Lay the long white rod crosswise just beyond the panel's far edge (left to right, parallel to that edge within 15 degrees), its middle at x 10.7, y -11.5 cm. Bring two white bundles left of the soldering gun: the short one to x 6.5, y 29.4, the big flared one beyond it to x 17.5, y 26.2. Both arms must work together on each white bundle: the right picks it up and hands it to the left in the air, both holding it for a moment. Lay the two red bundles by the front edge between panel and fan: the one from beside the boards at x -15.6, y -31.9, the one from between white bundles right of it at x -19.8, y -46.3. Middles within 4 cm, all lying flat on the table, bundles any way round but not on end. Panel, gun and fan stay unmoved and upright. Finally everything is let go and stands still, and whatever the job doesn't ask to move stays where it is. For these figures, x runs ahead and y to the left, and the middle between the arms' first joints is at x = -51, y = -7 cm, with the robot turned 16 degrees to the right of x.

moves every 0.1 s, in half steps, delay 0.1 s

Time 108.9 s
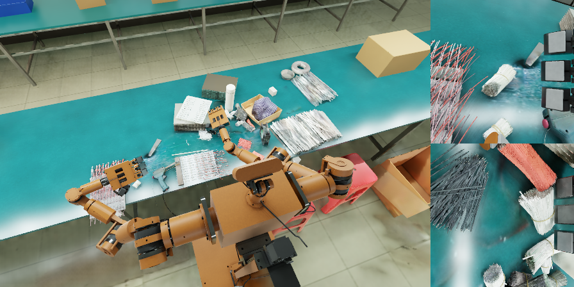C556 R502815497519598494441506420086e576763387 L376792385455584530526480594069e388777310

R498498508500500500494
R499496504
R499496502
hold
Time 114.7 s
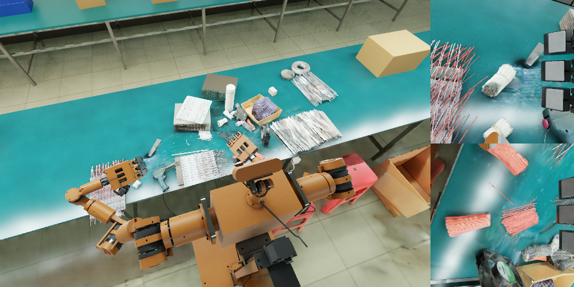C556 R541793425540592503474515405091e630796361 L376792385455584530526480594069e388777310

R501458517
R500478508
R498496499e503494518
Re506496514
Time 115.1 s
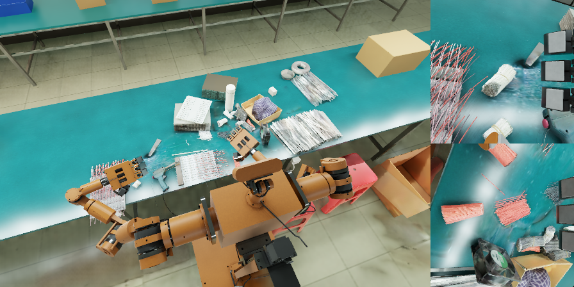C556 R541785428539592503473515405091e626794373 L376792385455584530526480594069e388777310

hold
hold
hold
hold
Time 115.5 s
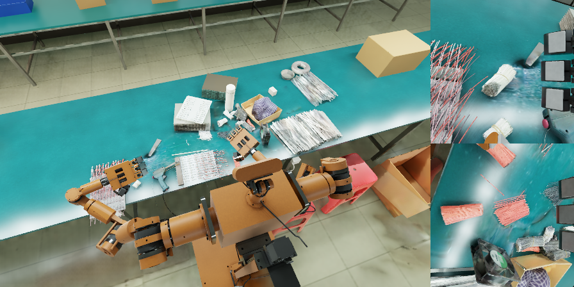C556 R540785428539592503473515405091e626793374 L376792385455584530526480594069e388777310

hold
hold
hold
hold
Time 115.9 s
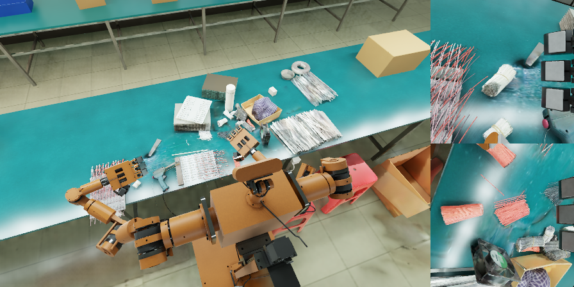C556 R540785428539592503473515405091e626793374 L376792385455584530526480594069e388777310

hold
hold
hold
hold
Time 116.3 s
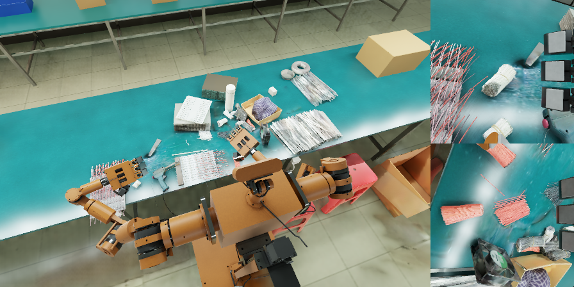C556 R540785427539592503473515405091e626793374 L376792385455584530526480594069e388777310

hold
hold
hold
hold
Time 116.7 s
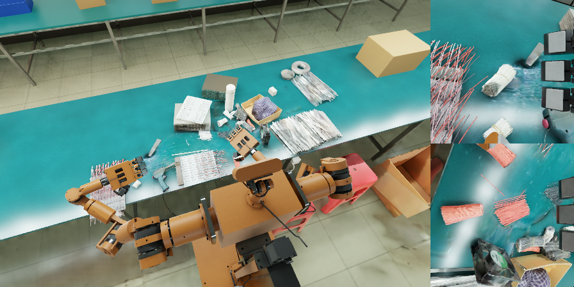C556 R540785427539592503473515405091e626793374 L376792385455584530526480594069e388777310

done
